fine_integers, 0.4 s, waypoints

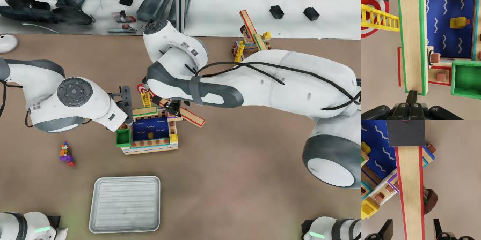R 436 -8 164, -13 -22 -97, 86 -52 0, 57. L 404 249 170, 34 5 -94, -93 -13 -34, 0. Camera 11 -1 904, 45 0 -89, 2 -100 1
43608,-796,16361,26063,14749,-3431,5706,40449,24869,16965,-21543,18794,-3318,18

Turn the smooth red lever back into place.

43044,-1650,15144,26046,14716,-3462,5807,40452,24900,16962,-21541,18787,-3302,0
